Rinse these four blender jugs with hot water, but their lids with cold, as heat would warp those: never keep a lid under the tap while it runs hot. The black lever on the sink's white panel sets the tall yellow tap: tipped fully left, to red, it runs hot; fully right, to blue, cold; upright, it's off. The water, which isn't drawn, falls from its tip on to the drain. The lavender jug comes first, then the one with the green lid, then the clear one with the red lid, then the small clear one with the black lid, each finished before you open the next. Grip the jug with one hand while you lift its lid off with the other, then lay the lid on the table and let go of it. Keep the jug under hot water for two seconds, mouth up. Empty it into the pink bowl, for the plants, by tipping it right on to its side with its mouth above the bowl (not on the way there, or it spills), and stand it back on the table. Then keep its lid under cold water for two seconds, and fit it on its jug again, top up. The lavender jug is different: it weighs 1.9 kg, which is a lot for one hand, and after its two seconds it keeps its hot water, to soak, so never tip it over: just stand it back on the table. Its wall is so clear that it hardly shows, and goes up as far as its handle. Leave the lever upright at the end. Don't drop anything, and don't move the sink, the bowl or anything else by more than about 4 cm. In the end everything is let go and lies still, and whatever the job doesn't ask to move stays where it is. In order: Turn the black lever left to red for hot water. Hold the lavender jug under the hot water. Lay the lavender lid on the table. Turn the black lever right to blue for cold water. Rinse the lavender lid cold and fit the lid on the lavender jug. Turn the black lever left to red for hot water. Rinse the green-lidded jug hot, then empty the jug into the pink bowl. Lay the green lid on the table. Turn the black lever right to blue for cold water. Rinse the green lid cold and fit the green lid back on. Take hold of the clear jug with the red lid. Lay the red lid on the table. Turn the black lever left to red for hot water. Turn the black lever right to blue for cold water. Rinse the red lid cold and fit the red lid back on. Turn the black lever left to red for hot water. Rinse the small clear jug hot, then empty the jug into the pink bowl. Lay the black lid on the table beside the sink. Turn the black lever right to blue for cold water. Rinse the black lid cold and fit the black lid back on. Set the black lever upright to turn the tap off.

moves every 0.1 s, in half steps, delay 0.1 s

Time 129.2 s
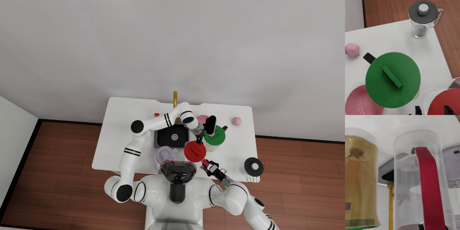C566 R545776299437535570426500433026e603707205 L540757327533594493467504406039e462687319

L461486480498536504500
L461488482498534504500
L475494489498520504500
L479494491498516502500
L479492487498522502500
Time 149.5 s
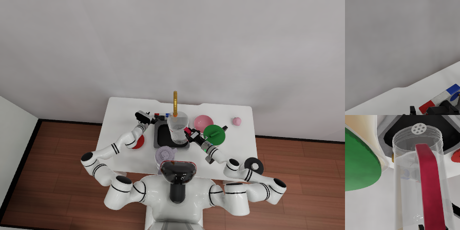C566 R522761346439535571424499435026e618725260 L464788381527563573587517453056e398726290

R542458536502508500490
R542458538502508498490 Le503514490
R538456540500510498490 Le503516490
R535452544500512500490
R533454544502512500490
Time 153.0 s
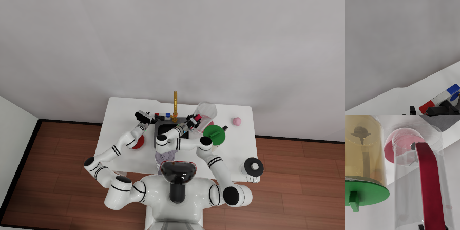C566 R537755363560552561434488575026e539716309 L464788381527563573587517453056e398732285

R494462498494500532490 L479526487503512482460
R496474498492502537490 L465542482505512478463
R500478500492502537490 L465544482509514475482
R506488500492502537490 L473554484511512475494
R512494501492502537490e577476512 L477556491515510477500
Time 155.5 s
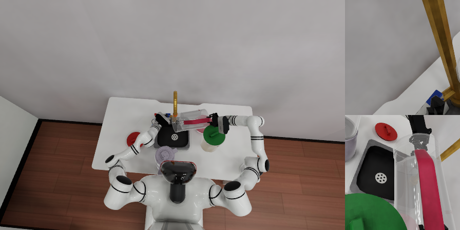C566 R556775367444574536491451587026e604729287 L483796384522565573569543441005e422746292

R500494498 L516504499498500508500
R498496498 L520506499498502508500
R498496500 L520506499500502508500
R498496500 L520504499500502508500e512482529
R500496500 L514502499500502506500e506480528
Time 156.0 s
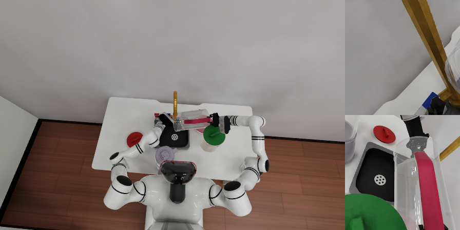C566 R556774367443574536492451587026e604729287 L487798384517566573566547441005e426745295

L506500502
hold
hold
hold
hold
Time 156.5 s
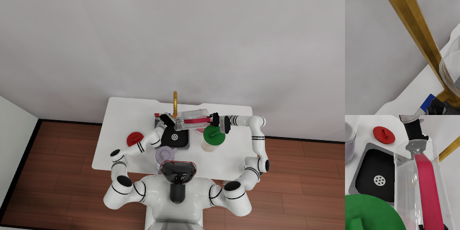C566 R556774367442573536492451587026e604729287 L487798384517566573565548441004e425743298

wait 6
L495484486
L489468475
L476456469
L470452466e460472508
L449464479498498500500e442462505
L431476492
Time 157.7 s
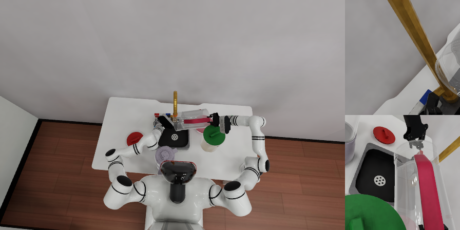C566 R556774367442573536492451587026e604729287 L483789377518567572565547440004e418739297

L434486500498498502500
L436492502
L428496506
L426498506
L432500506e450470473
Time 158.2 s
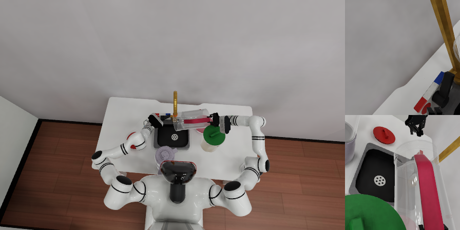C566 R556774367442573536492451587026e604729287 L466787377517568571565546440004e405733293

L436500508e454470471
L452502505
L458502504
L460500504
L452500507
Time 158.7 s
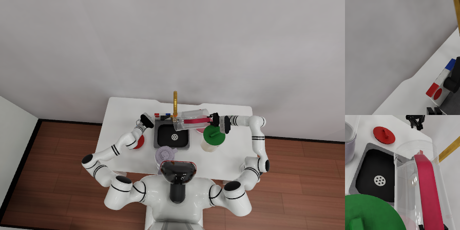C566 R556774367442573536492451587026e604729287 L456788378518568571565546440004e398728288

L468500504
L474500504502498500500e491500480
L476500503e491502480
L474500504
L478500503502500502500
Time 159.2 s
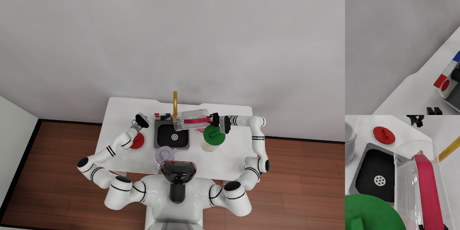C566 R556774367442573536492451587026e604729287 L450788378518567572565547440004e394726284

L478500503
L478500501
L478500501
L484500503
L490498503
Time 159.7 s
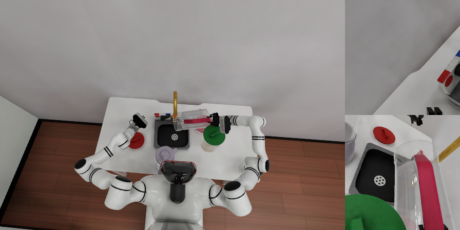C566 R556774367442573536492451587026e604729287 L447788378518567572565547440004e393725282

L494498502
L496498502
L496498502
L494498502
L496498500
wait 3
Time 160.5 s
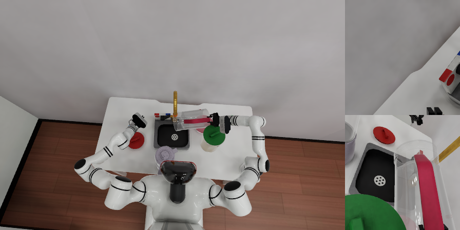C566 R556774367442573536492451587026e604729288 L446788379517567572565548440004e393725282

hold
R488502497503500488490
R478502495504500474490
R468488494508496465490
R464476494510496461490
R466458494512496459490
R466446494512494459490
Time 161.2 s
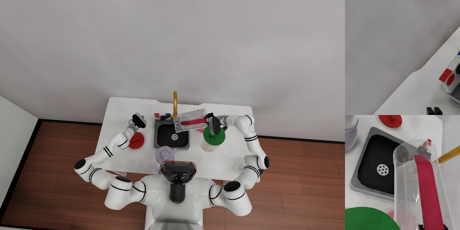C566 R548768365468585541478451584026e600722295 L446788379517567572565548440004e392725282

R468442494512494459490
R472446494510496459490
R476452495510498457490
R478454497510498457490
R478460497510498457490 Le504510496
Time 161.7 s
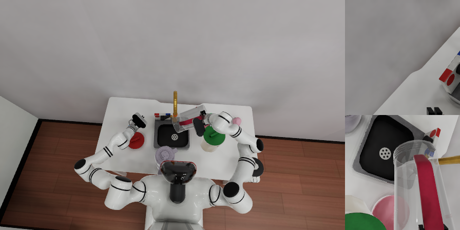C566 R542757364495588547462455581026e588710308 L446788379517567572565548440004e393725282

R480464497510498459490 Le504510496
R484470497510498459490
R488474499510500457490
R490482501510502457490
R492486500512502457490e414458505
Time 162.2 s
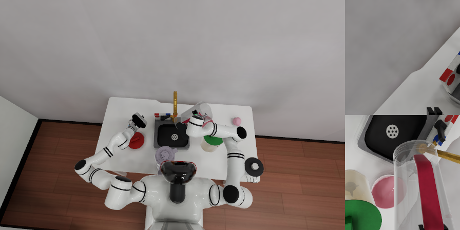C566 R536750363524582553447465577026e567699315 L446788379517567572565548441004e393726281

R496490500512500459490e424462498
R500492504512496457490
R506494508512490461490
R513494513514486463490
R517492515516484463490e470490494
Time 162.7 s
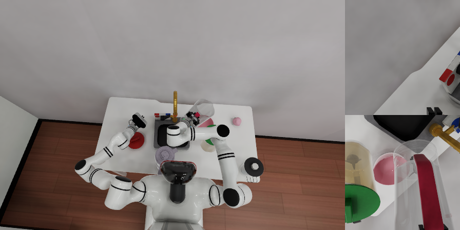C566 R535750363543566562433478571026e550694315 L446788379517567572565548440004e393726281

R515494513516482461490e468488494
R513492515516482463490
R513490515516484463490
R509490516516482465490
R511490515516482465490
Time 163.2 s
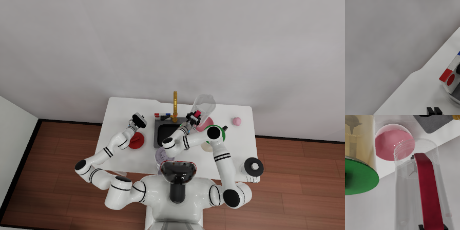C566 R536751366548545575418493557026e545695314 L446788379517567572565548440004e393726281

R507500518515472475490e500492500
R503510520509464487490e526480506
R501512520506460492490
R501510520506462496490
R501512512504462496490
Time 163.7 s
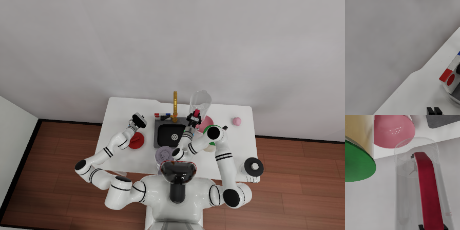C566 R535755370527536589404499529026e550694315 L446788379517567572565548440004e393726281

R500510506504462498490
R502508500504460498490
R502506494504460498490
R501506488504462498490 Le504510496
R501506484504462498490 Le504510496
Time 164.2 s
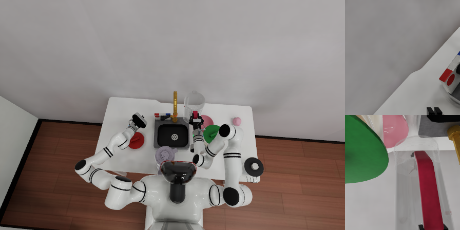C566 R533760369494536593400498494026e565692315 L446788379517567572564548440004e393726281

R502506470504462498490e570504492
R506506458504462498490e571508488
R505508450504464500490
R505508446504466500490
R506508438504472500490
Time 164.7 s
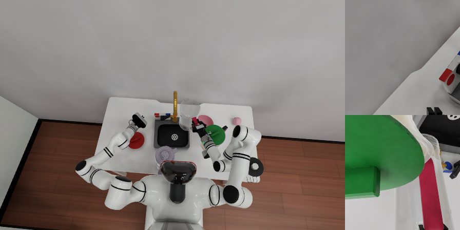C566 R533764357463535586408499461026e580693313 L446788379517567572565548440004e393727281

R508506433504476500490
R506504436502478502490
R508500435502480502490e547524479
R510498433504484502490e551530475
R510498437504486502490
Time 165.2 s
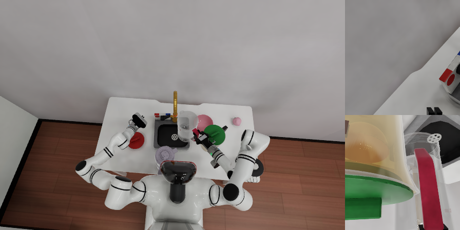C566 R534767337446536576418499443026e591700308 L446788379517567572565548440004e393727281

R508494435502490502490
R512490435504492502490
R510490435502494504490
R510490435
R512488433502498504490
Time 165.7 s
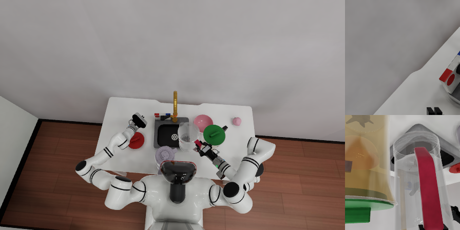C566 R537768322441535573422501437026e599708302 L446788379517567572565548440004e393727281

R510490435e545538451
R510486437e549536441
R510482437502504502490
R508482435500506502490 L489516489492502502536
R508484435498508504490 L479530475482504505536
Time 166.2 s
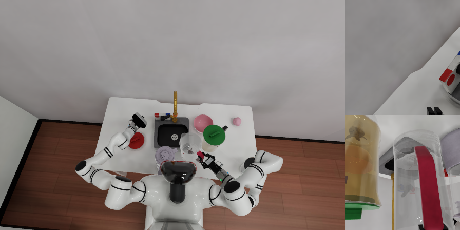C566 R539766304442536573422501437026e609719287 L446789377518569571564546439015e393725281

R502486436500508506490 L468536470476504507525
R498488436502508504490e527540406 L468536468476506507506
R498520464504506506490e509534439 L466538464476506505500
R500550494506504508490 L464538462474506506500
R500558506510502505490 L464534466476506505500
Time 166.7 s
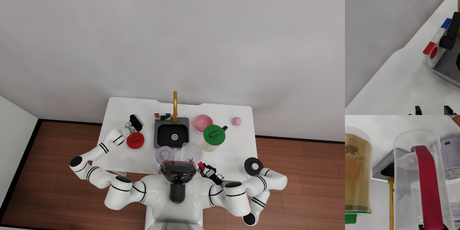C566 R539774292444533576420499441026e612730272 L437801367517585550557533425039e390715285

R498556506510502505490 L462534464476506503500
R500558506508502506490 L460538458474506502500
R498548504508500506490 L464532464478502501500
R498532502506500504490 L466528466480504501500
R500530500 L464530462478506501500
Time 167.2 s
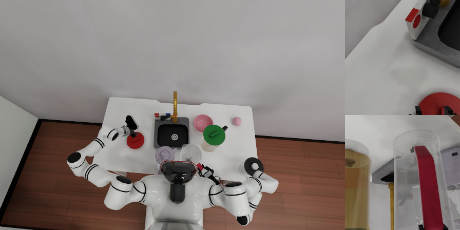C566 R539785293443526578419499441026e608737270 L428809356518593531551518416039e389711287

R502522498 L460530458478504499500
R500500500500500500490 L500500500500500500500
L500500500500500500500
L502500496498508500500
L488506493
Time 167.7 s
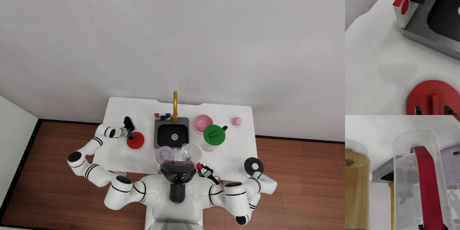C566 R539785294443525578419499442026e607739269 L425812353518595524549513414039e390711288

hold
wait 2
L489508487494500498500
L478518473486500495500
R502502498500500500526 L470522466482498495500
R502502498500500500526 L470522466484498495500
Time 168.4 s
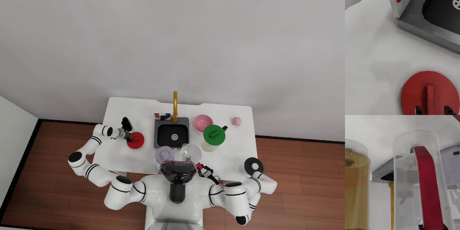C566 R539785294443525578419499442028e607738268 L422815348521596517548505412039e390712288

R513494479500500500523 L483512481490500497500
R524484463500500502506 L494504494
R532484458
R528484464e526482460
R524486469e524480463
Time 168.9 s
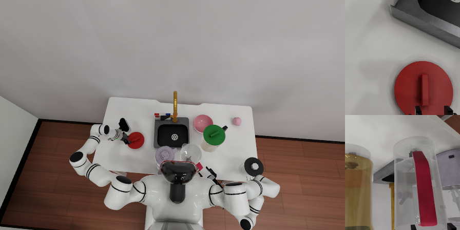C566 R544783286443526578419498441051e610737264 L420816346522597512548500412039e391713288

R519492479
R513492485
R511490485
R509492485
R509494487e513486479
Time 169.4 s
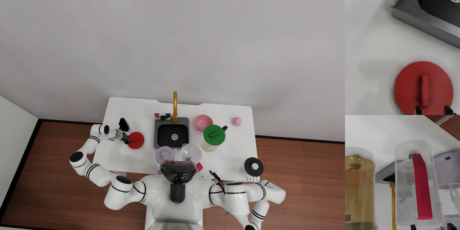C566 R548782281443526578419499441051e613734258 L420816346522597512548500412039e391713288

R509492489e513484479
R510492491
R508492492
R506494494
R502496498
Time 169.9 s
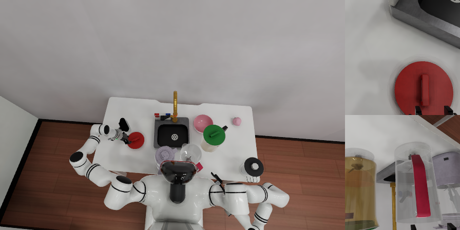C566 R550781279443526578419499442051e614733255 L420816346522597512548500412039e391713288

hold
hold
hold
hold
hold
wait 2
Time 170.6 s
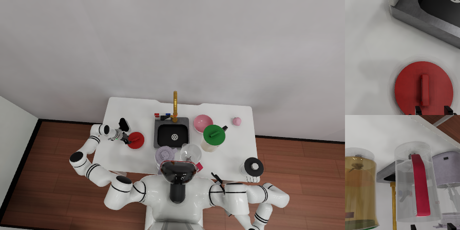C566 R550781279443525578419499442051e614733255 L420816346522597512548500412039e392714289

hold
L512510505500504500500
L525520513502508500500
L531530514500510500500
L527532514500508500500
L519522509
L510522503
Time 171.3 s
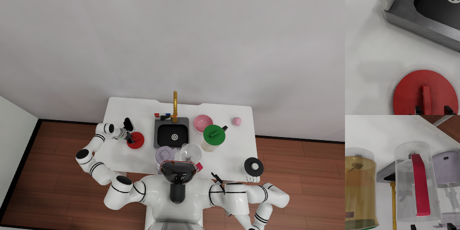C566 R550781279443525578419499442051e614733255 L426822349524597511543500410039e396719293

L504526504
L504526502
L502516504
L502514504
L502514502
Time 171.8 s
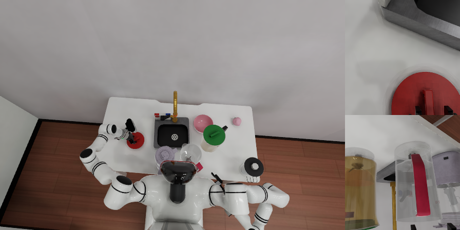C566 R550781279443525578419499442051e614733255 L427827350524597511543500410039e398722294

L502516502
L502516502
L502516502
L502510502
L500504502500500500461
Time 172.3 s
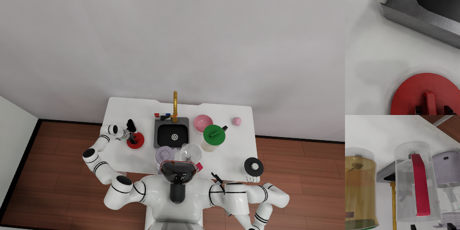C566 R550781279443525578419499442051e614733255 L428830350524597511543500410039e400724294

L498500502500502500461
L498500500500500500474
L500500500500500500487
L500500500502500500487
L498500500502500500487
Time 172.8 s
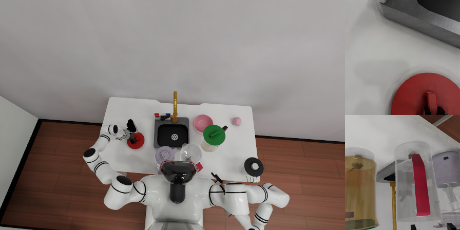C566 R550781279443525578419499442051e614733255 L428830350524596511542500409014e400724295

hold
hold
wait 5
L500480500
L502458500
L510444501
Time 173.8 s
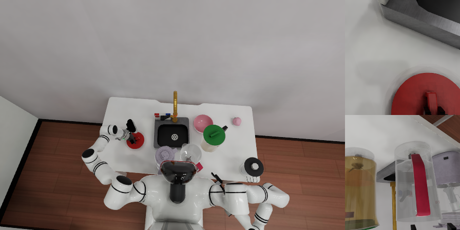C566 R550781279443525578419499442051e614733255 L428826350524596512543500410014e398722294

L516442501500502498490
L538452504502506494490
L556462507502506492490
L570470506502508492490
L569472508502508492490
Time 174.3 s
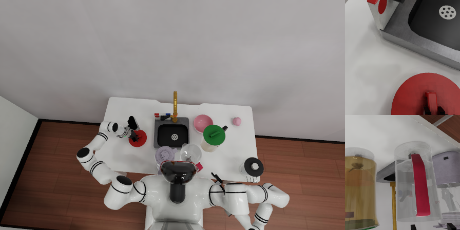C566 R550781279443525578419499442051e614733255 L438816351528595512540499409014e396717295

L571476508502508492490
L572478506502508492490
L574478506502508492490
L572478506502508492490
L572478506503508490490
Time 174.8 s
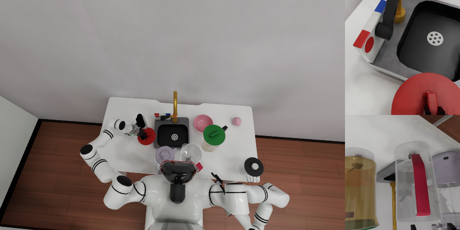C566 R550781279443525578419499442051e614733255 L455810352535593511535498406014e400717299

L572480504503508490490
L572480504504508492490
L574478506504508492490e521496523
L574478504504508492490
L572478502504508492490
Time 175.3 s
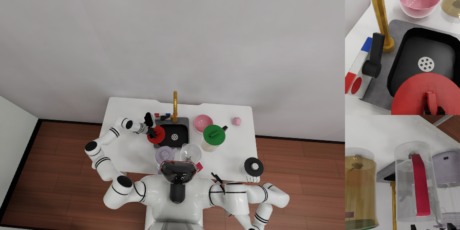C566 R550781279443525578419499442051e614733255 L472806354542590511529498404014e404718303

L572478502504508492490
L570480502504506492490
L544486501502504494490
L538488500502504496490
L540488502502504496490
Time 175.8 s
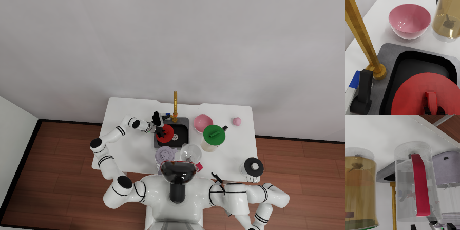C566 R550781279443525578419499442051e614733255 L484802354547587512526499403014e409718307

L546486499502506494490
L530490500
L524492501
L524492501502502498490
L524492501
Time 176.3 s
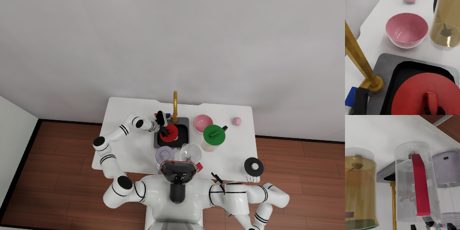C566 R550781279443525578419499442051e614733255 L492800354550586511523499403014e412718309

L520494499
L518494499502502498490
L518496499
L518496499500502496490
L516496499
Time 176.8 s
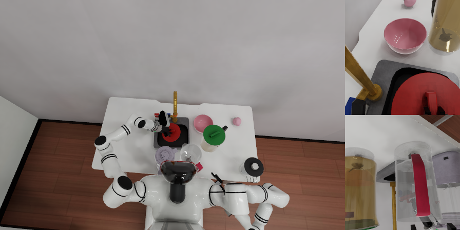C566 R550781279443525578419499442051e614733255 L496799354551585511521500402014e413719309

L508496500
L506496500
L504496500
L504498500
L504498500
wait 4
